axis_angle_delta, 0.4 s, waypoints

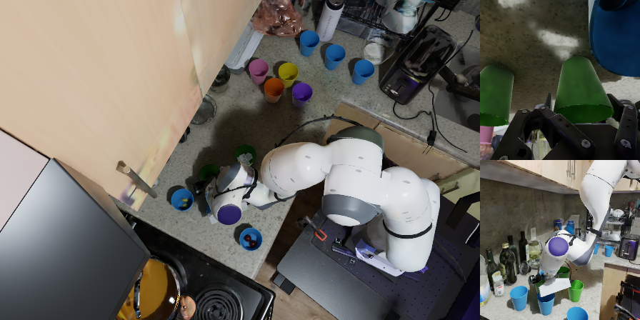R 579 181 60, 50 -28 -82, 50 87 0, 82. Camera 285 389 1424, 17 -22 -96, -79 -61 0

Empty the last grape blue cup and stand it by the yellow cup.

position: 0.1 0.0 0.1; rotation: -0.64 0.77 -0.08 0.1; gripper: 8.8
